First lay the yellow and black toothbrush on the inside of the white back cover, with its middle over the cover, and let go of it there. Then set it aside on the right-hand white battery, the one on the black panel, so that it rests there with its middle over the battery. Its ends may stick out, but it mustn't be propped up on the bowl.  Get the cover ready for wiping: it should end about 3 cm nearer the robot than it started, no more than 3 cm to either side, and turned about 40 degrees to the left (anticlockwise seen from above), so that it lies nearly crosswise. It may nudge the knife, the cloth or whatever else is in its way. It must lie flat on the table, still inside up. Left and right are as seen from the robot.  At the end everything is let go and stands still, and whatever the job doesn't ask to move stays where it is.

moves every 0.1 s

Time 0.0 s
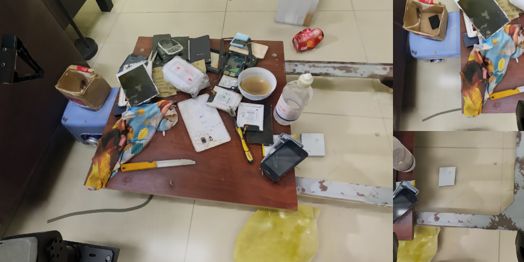C561 R593565292504589545599501490098 L417565316505589546599500488098

R490505503499499500500
R481511506498498500500
R471517509497496500500
R468518510498498499500
R468518510498499499500
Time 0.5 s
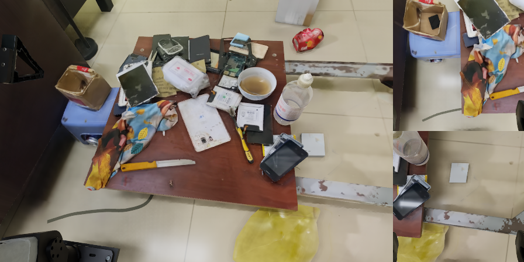C561 R582571295499591541600502498098 L417565316505589546599500488098

R469518510498500498500
R470518511498500498500
R470520512497500498500
R470523513497500499500
R469524513497500499500
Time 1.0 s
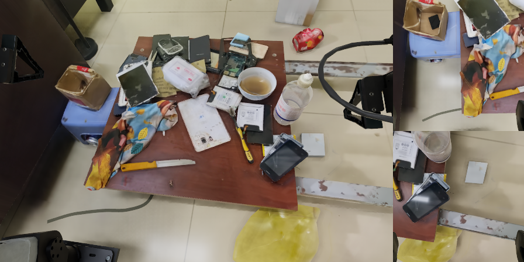C561 R567580299497593537600501505098 L417565316505589546599500488098

R469524513497500499500
R469524513497500498460
R470525513497500498460
R470525513497499498460
R470526514497499498470
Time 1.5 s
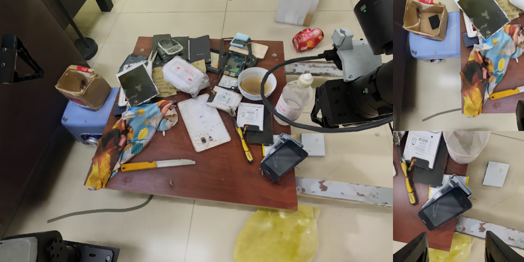C561 R553590305496595532599501510041 L417565316505589546599500488098

R469526514497499498482
R469527513497499498500
R469526513497498499500
R469526514498498499500
R468525515498498499500
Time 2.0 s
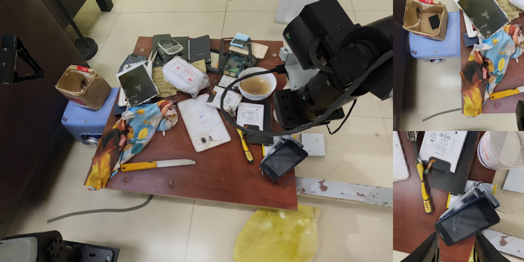C561 R541601309496596527599500515030 L417565316505589546599500488098

R467523516499498499500
R468519518500498500500
R470512520502498500500
R475508518
R478505516503499501500
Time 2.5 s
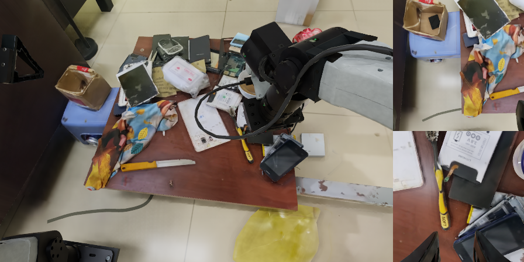C561 R529613313496598521598500520030 L417565316505589546599500488098

R482503514
R483501514503499501500
R484500512503499501500
R485499512503499501500
R486499511503499501500
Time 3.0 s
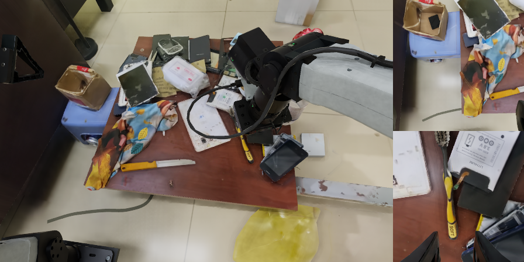C561 R526616314496598519598499521030 L417565316505589546599500488098

R486499511503499501500
R486499511503499501500
R487498511503500502500
R489496510503500502500
R490494509503500502500
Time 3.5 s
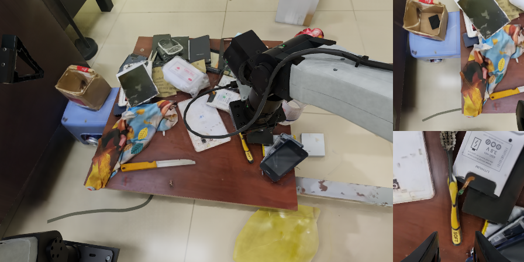C561 R524618316496598519597499522030 L417565316505589546599500488098

R491494508503500502500
R491494507503500502500
R491494507503500502500
R491494507503500501500
R493496506
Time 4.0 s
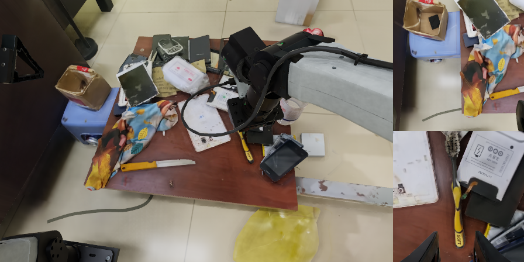C561 R522617317495598521597500522030 L417565316505589546599500488098

R496498503
R500499502
hold
hold
hold
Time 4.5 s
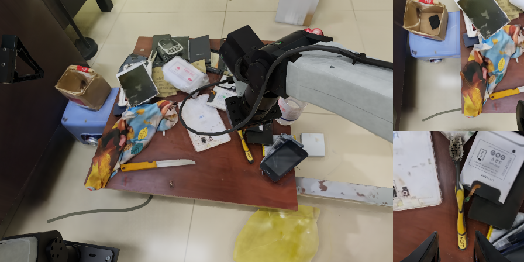C561 R521617318495598521597500522030 L417565316505589546599500488098

hold
hold
R502511495500499500500
R504522490499498500500
R508535481497497499500
R511536476495496498500
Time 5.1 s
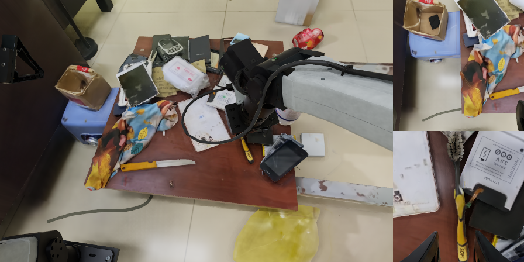C561 R522624317494597523597500522030 L417565316505589546599500488098

R509529478496496499500
R506519482497496499500
R504515485498496500500
R503513488499496500500
R504513488498497500500
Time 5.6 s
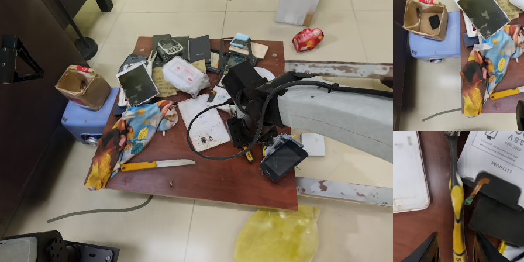C561 R523632314495597522597500524030 L417565316505589546599500488098

R504512488498497500500
R503512489497497500500
R504510489497497499500
R503511489497497499500
R503514489497497499500
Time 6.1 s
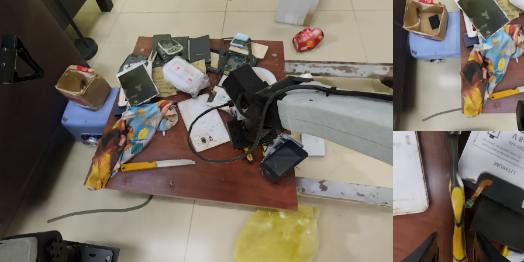C561 R523634315494597523597500524030 L417565316505589546599500488098

R504516488496497499500
R505515487496498499500
R505513487495498499500
R505511488496498499500
R504510488496498499500
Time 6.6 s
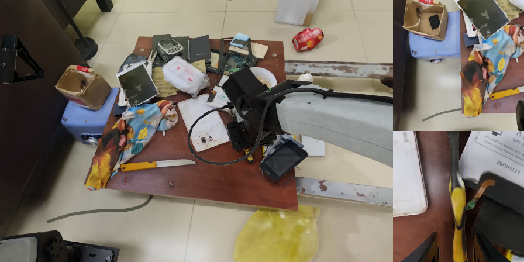C561 R523635314494597523597500524030 L417565316505589546599500488098

R504510488496498499500
R504510488496498499500
R503507491497498499500
R501504494
R500502497
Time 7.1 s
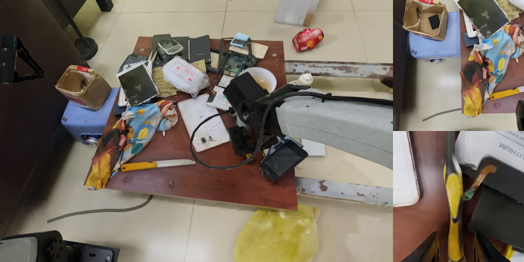C561 R524638312495598521597499526030 L417565316505589546599500488098

hold
hold
hold
R499500500500500500476
R500500500500500500476
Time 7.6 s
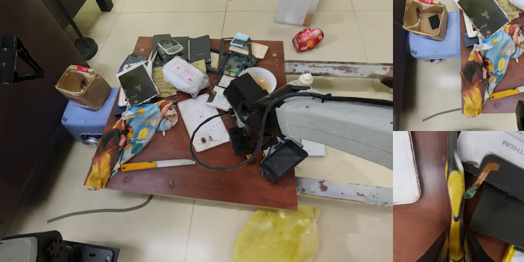C561 R524638312495598520597500526014 L417565316505589546599500488098

R500500500500500500491
R500501500
R499489501499496500500
R497477502498492500500
R483473512499487500490
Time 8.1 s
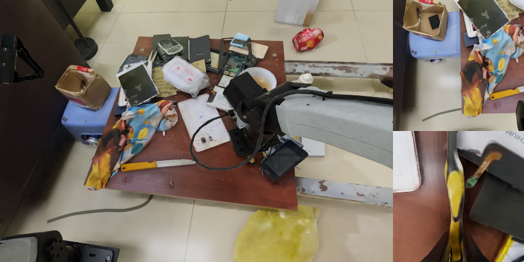C561 R525636310496599516595499531011 L417565316505589546599500488098

R469473524501484502490
R464479530502484502490
R464489525500484501490
R467494523500486501490
R469495522501488501490
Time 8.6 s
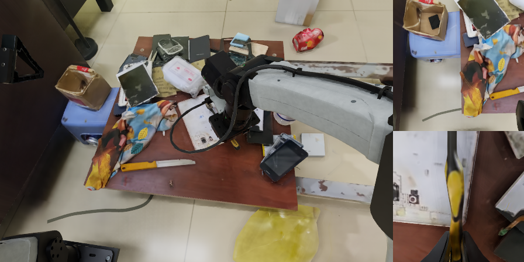C561 R512632318493599513588500548011 L417565316505589546599500488098

R474494519501490501490
R482493514501493502490
R488498511502495502490
R491501509501497501490
R492504509
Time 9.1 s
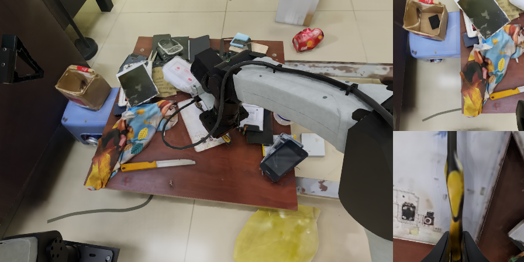C561 R507634321493599511584500555011 L417565316505589546599500488098

R491504509502498502490
R492502508502498502490
R493501507502498502490
R495504505
R495505505
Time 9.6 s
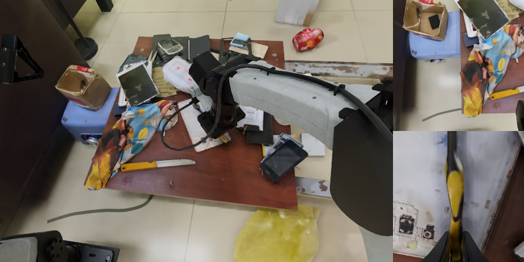C561 R506637323492599512583500556011 L417565316505589546599500488098

R496503503
R498502502
R498501501
R498501501
R498501501
R498501501
R498501502
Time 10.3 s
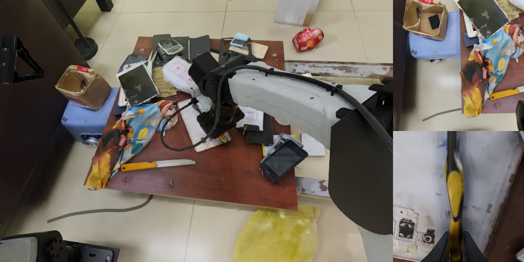C561 R505637323491599512582500557011 L417565316505589546599500488098

R499500502
R499499502
R499499502
R499500502
R499499502
R499499502
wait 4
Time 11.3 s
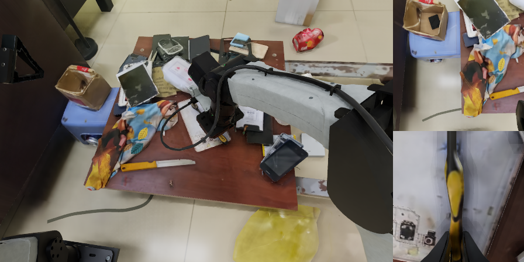C561 R505637323491599512582501557011 L417565316505589546599500488098

R500500500500501500523
R500499500500501500523
R500499500500501500517
R500498501
R500497501
R500497501
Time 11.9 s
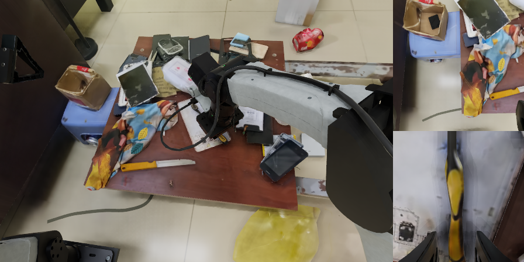C561 R505638323491599512582501557033 L417565316505589546599500488098

R500498500
hold
R500487501
R499476503501500500500
R491467513
R486464521503500502500
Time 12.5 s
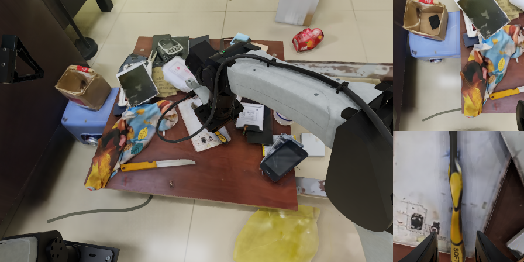C561 R504629326491599512582501557033 L417565316505589546599500488098

R488478518503500502500
R495496508
R501507499
R502508498
R502505498
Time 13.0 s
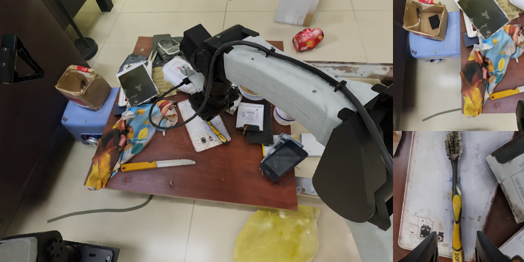C561 R501625329489598515582501557033 L417565316505589546599500488098

R502503498
R502503498
R501503499
R501503499
R501502499
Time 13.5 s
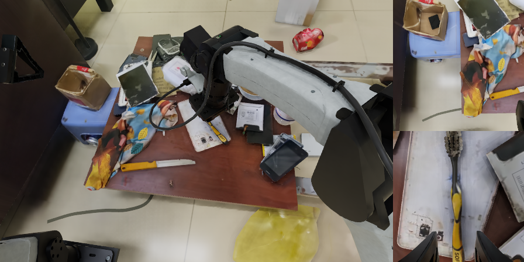C561 R501626329490598514582501557033 L417565316505589546599500488098

hold
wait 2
R496508505
R492515509501500500500
R491517511
R493516508
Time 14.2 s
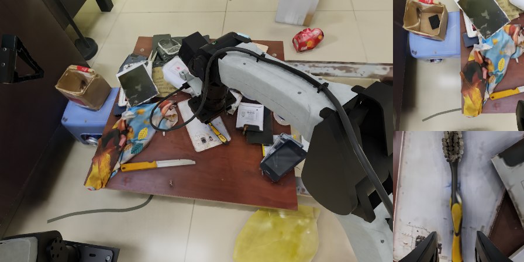C561 R500631330491599512582501557033 L417565316505589546599500488098

R493511508503500502500
R494508506503500502500
R497510501
R500514498
R500513497
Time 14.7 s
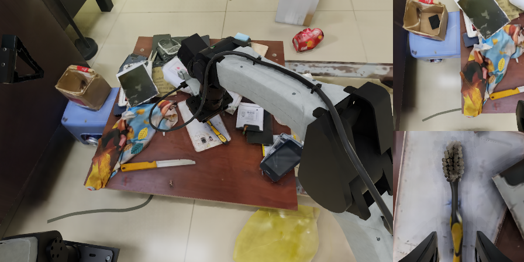C561 R498633333488598516582501557033 L417565316505589546599500488098

R501515497
R501516496
R501517496
R501515496
R501512496
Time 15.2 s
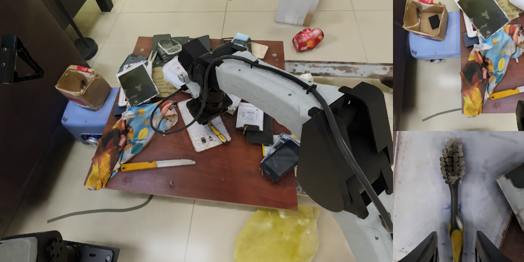C561 R498636333488598516582501557033 L417565316505589546599500488098

R501509496
R501508496
R501508496
R501507497
R500505497
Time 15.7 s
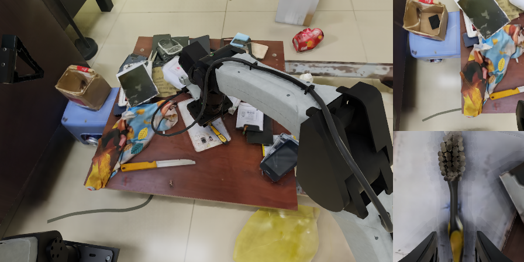C561 R499637333489598515582501557033 L417565316505589546599500488098

R499503498
R499502499
hold
hold
hold
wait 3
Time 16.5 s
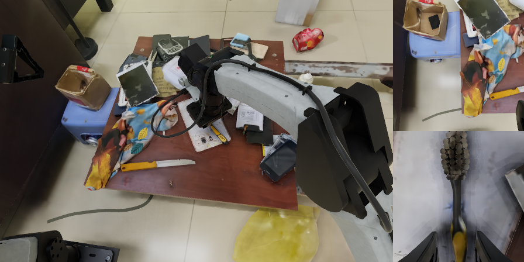C561 R498638332489598515582501557033 L417565316505589546599500488098

R500500500500500500474
R500500501501500500474
R500500500500500500489
hold
R500490500500496500500
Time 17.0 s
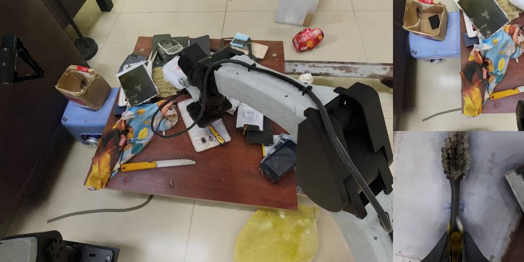C561 R498638332489598515582501557011 L417565316505589546599500488098

R500480500500491500500
R507471502501485501490
R511466506503479503490
R524469506503476503490
R537469508504475504490
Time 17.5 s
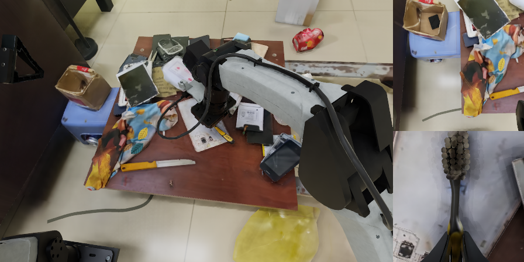C561 R501637330490599508572502569011 L417565316505589546599500488098

R532469507505481504490
R532472507505480504490
R533475505505479504490
R526478502504481504490
R526480504505482504490
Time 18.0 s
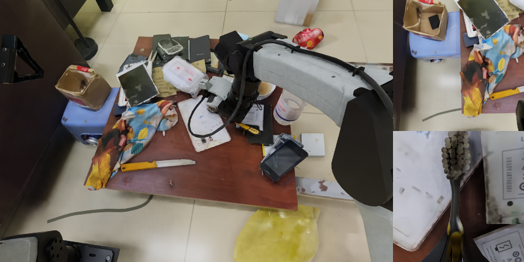C561 R517635331487599505555503584011 L417565316505589546599500488098

R524481504505484504491
R522483502504485504491
R517482503505488504490
R509484504505491504491
R504486503505494504490
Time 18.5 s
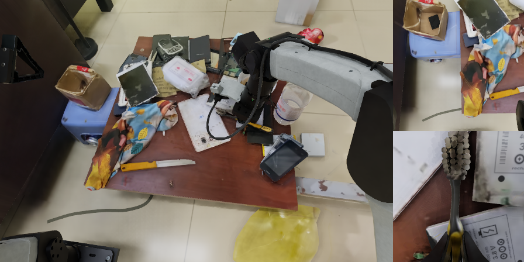C561 R523636331485599503543504590011 L417565316505589546599500488098

R502488503505496504490
R503489502504497504490
R503489502503498503490
R503492502503499503490
R503495503503499503490
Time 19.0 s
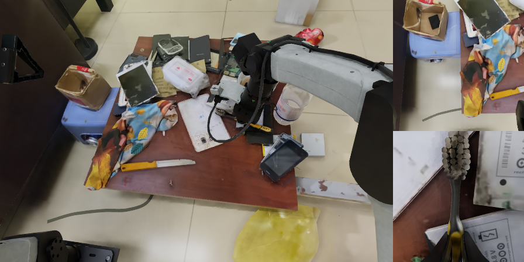C561 R523637331484599505542502591011 L417565316505589546599500488098

R503496502502499503490
R504497501501499502491
R504496501
R504496501
R504496501
R504496501
R504496501
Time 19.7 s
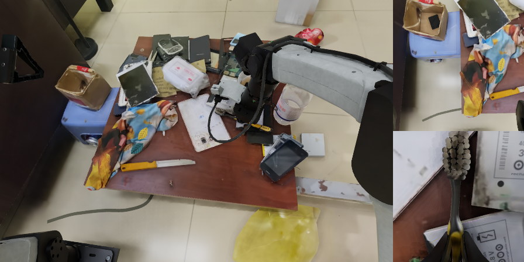C561 R523637332483598505541502591011 L417565316505589546599500488098

R503497501
R503497500
R502497500
R501497500
R501498500
